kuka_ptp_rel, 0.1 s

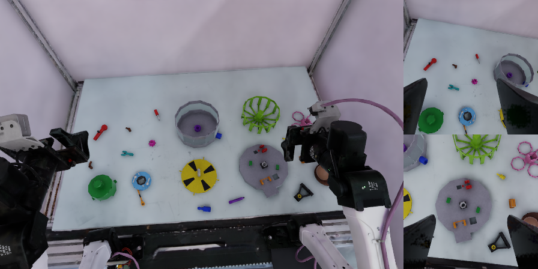R joints 3 44 65 -55 -3 0, 221 -288 290, 83 9 -55, 8 -100 -3, 84. L joints 6 41 78 -48 6 -8, 210 313 418, 98 0 -18, 4 -98 17, 84. Camera -91 5 923, 49 -2 -87, -7 -100 -1

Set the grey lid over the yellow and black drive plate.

R: PTP_REL {A1 -0.22, A2 0.07, A3 0.05, A4 -0.02, A5 -0.39, A6 -0.19}
L: PTP_REL {A1 -1.25, A2 0.26, A3 -1.40, A4 -0.46, A5 -0.52, A6 0.92}
